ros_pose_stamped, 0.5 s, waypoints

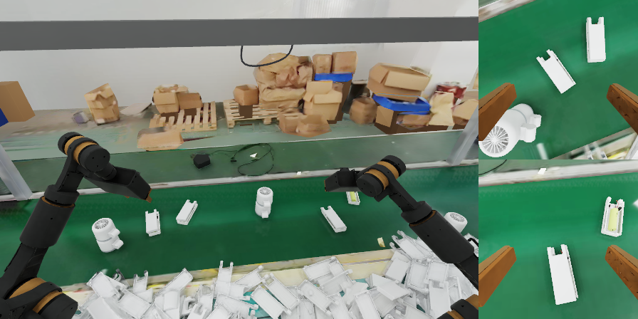R 665 -329 146, 64 4 -77, 4 -100 -2, 72. L 589 331 172, 41 -11 -90, -26 -97 0, 72. Base. Camera 54 1 654, 84 2 -54, 1 -100 -1
right_pose: {position: {x: 0.6651, y: -0.3288, z: 0.1459}, orientation: {x: -0.940, y: -0.015, z: -0.341, w: 0.016}}
right_gripper: {position: 0.0716}
left_pose: {position: {x: 0.5886, y: 0.3313, z: 0.1719}, orientation: {x: 0.968, y: -0.126, z: 0.217, w: 0.027}}
left_gripper: {position: 0.0720}
base: {forward: 0.0000, left: 0.0000, turn_left: 0.000}

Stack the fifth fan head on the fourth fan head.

right_pose: {position: {x: 0.6362, y: -0.5229, z: 0.1349}, orientation: {x: -0.937, y: 0.083, z: -0.338, w: -0.023}}
right_gripper: {position: 0.0720}
left_pose: {position: {x: 0.5886, y: 0.3312, z: 0.1719}, orientation: {x: 0.968, y: -0.126, z: 0.217, w: 0.027}}
